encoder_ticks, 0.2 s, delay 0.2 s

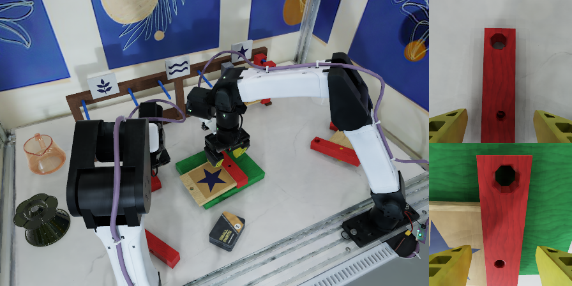R joints 45 126 107 -72 3 37, 306 -11 65, 2 -3 -100, 15 -99 3, 54. L joints -20 100 58 -20 -13 -24, 393 201 48, 51 6 -86, 13 -99 1, 56. Camera -200 257 693, 65 -29 -70, -41 -91 0
2563,3478,3267,1233,2078,2467,54,1818,3181,2713,1821,1899,1773,56

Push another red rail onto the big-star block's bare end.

2563,3478,3267,1233,2078,2467,55,1818,3199,2697,1841,1899,1778,57
